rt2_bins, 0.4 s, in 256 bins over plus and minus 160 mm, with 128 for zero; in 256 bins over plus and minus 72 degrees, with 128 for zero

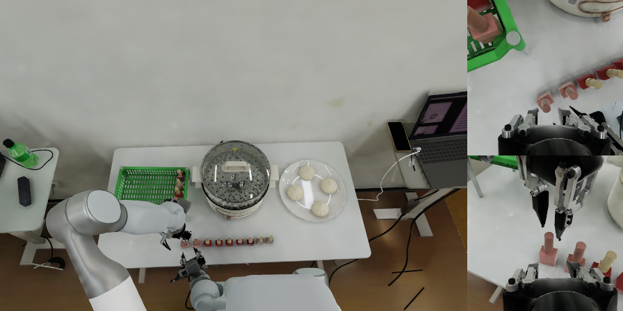R 344 197 68, 65 28 -71, 40 -92 1, 45. L 382 218 108, -1 0 -100, -43 -90 0, 35. Camera 76 37 1348, 49 -3 -87, -3 -100 1

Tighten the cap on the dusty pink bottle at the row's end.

0 129 131 127 128 127 127 130 128 128 131 128 127 137 156
